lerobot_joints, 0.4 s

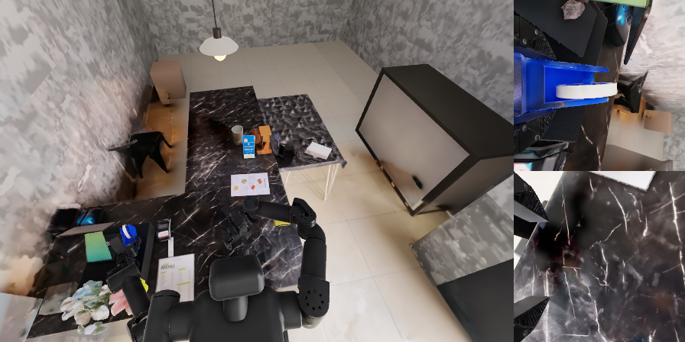R joints -88 -19 97 -85 -161 54 -68, 366 14 233, -9 5 -99, 51 -86 -9, 95. L joints -3 23 35 -85 13 38 -12, 470 657 140, 76 35 -55, 42 -91 -1, 69. Camera -84 -60 1397, 63 -4 -78, -8 -100 -1
{"right_j1.pos": -87.7, "right_j2.pos": -19.5, "right_j3.pos": 97.4, "right_j4.pos": -84.6, "right_j5.pos": -161.5, "right_j6.pos": 53.9, "right_j7.pos": -67.9, "right_grip.pos": 93, "left_j1.pos": -2.6, "left_j2.pos": 23.0, "left_j3.pos": 35.1, "left_j4.pos": -84.9, "left_j5.pos": 13.3, "left_j6.pos": 37.5, "left_j7.pos": -12.5, "left_grip.pos": 67}

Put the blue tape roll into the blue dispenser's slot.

{"right_j1.pos": -87.7, "right_j2.pos": -19.5, "right_j3.pos": 97.4, "right_j4.pos": -84.6, "right_j5.pos": -161.5, "right_j6.pos": 53.9, "right_j7.pos": -67.9, "right_grip.pos": 93, "left_j1.pos": -3.2, "left_j2.pos": 22.8, "left_j3.pos": 34.4, "left_j4.pos": -82.9, "left_j5.pos": 13.0, "left_j6.pos": 35.9, "left_j7.pos": -12.6, "left_grip.pos": 27}
